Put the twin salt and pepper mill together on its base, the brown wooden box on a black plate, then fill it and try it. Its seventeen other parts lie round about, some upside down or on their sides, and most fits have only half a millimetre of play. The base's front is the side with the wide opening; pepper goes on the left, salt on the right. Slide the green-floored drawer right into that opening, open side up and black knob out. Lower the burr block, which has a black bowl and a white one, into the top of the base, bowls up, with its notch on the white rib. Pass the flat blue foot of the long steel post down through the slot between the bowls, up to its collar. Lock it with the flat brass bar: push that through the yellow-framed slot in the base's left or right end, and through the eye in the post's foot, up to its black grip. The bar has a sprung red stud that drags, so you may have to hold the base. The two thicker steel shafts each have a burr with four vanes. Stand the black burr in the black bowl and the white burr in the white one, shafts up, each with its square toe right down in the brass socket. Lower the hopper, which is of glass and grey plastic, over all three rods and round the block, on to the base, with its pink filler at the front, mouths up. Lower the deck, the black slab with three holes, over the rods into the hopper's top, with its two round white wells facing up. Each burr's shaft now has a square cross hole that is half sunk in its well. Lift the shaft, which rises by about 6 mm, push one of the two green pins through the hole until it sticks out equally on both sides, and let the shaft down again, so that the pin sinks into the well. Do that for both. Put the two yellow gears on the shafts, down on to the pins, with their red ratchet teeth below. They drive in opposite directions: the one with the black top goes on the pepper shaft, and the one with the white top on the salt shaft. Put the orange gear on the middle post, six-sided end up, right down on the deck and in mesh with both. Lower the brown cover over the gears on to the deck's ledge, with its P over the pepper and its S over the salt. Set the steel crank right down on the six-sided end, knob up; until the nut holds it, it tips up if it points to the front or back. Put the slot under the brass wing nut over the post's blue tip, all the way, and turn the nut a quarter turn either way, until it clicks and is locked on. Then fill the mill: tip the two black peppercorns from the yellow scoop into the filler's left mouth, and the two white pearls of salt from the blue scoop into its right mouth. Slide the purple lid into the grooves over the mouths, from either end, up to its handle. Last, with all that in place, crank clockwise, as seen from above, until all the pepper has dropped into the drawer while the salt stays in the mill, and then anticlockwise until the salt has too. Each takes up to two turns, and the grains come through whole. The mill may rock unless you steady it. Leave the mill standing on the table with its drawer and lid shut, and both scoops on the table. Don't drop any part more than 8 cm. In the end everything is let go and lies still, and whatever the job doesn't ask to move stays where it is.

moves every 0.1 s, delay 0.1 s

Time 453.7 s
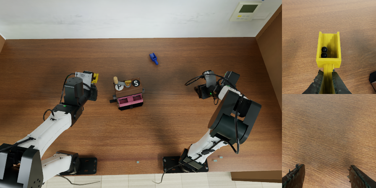C565 R582707360475577559594505533053 L442686351512559580599502484011

R525487493501497496500 L500494464498495499490
R532488487500498496500 L502493456497495499490
R525488495502497496500 L499491471500495499490
R524489495501497496506 L500493472500494499490
R525490491500497496506 L502498466498494500490
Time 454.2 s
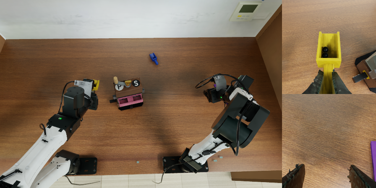C565 R592706353478580556595504532055 L445681338512560579599502483011

R531492487499498496500 L504496459498495500490
R524494493500498496500 L499495473500493499490
R523496493499497496500 L499496474500492499490
R525499489497498497500 L502498469499492499490
R530500487496499497500 L505496468500492499490
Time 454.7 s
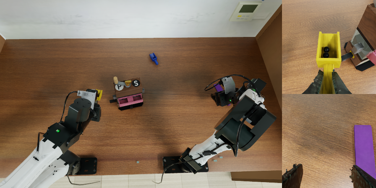C565 R601703347480582554595502532058 L451680324513564576598503481011

R534502484495499497505 L507491471502490498490
R535503482494499497505 L509490472502489497490
R527504489496498496500 L504487486504488496490
R525504490497498496500 L503486493506487494490
R523505489496498497500 L504488491505488495490
